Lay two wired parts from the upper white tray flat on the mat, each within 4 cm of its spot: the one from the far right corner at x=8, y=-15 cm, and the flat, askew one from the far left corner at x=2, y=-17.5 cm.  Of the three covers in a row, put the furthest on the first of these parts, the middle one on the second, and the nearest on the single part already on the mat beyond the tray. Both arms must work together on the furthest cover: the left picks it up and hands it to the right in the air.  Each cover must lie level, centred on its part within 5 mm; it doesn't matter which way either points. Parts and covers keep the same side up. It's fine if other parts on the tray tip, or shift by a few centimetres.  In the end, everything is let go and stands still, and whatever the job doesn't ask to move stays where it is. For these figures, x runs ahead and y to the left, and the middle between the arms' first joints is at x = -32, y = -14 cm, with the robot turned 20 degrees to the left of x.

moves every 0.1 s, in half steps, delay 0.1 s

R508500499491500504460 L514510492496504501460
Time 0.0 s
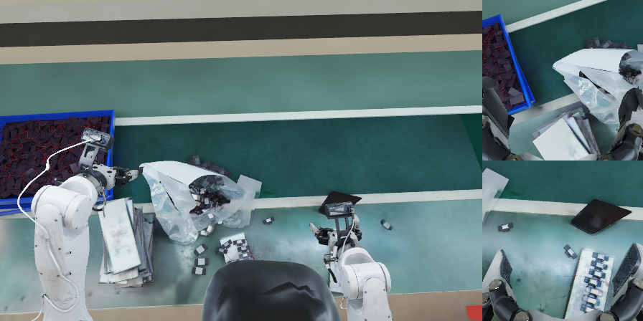C561 R572763347490555583599499513121e584760224 L421731377524557579595502469120e406738262

R517498500484502509460 L529520486493506505460
R523492504484502509460 L548532479490510508460e477490486
R521494504484502509460 L559540474490512506460e469484482
R517494504490502506460 L540532477492510507460
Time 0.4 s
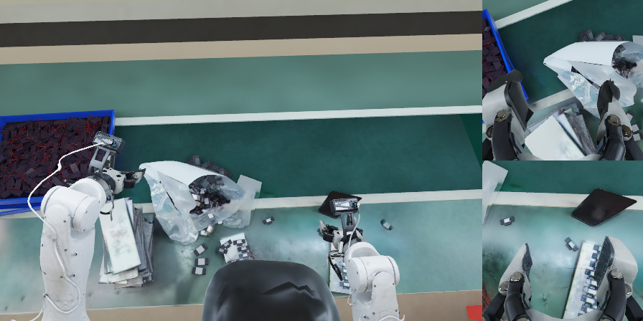C561 R575763347486565575599507512062e586760229 L429737373526562574593504464062e404737260

R514494503491502506472e533490523 L542532477490510508466
R515498500487502505488e544486523 L550536474488512509482e480484497
R518498501486500503500 L561540474488514507493e476478499
R510498503493500503500 L533524485494508507500
